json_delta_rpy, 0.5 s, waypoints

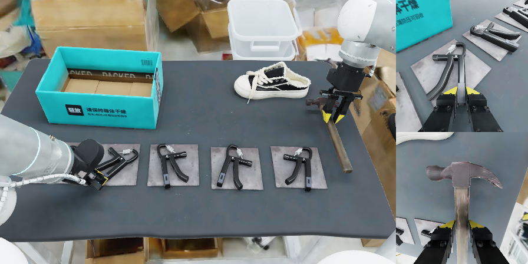R 832 -456 68, -31 15 -94, 2 -99 -16, 26. L 644 241 21, 32 -30 -90, -68 -73 0, 16. Camera 141 -4 849, 63 -3 -77, -2 -100 2

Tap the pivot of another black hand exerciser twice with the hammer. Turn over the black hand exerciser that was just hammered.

{"right": {"position": {"x": -1.0, "y": -14.5, "z": -7.7}, "rotation": {"roll": 0.0, "pitch": 0.2, "yaw": -1.3}, "grip": 0.00}, "left": {"position": {"x": -0.1, "y": 0.2, "z": 0.0}, "rotation": {"roll": 0.0, "pitch": 0.0, "yaw": -0.6}, "grip": 0.00}}
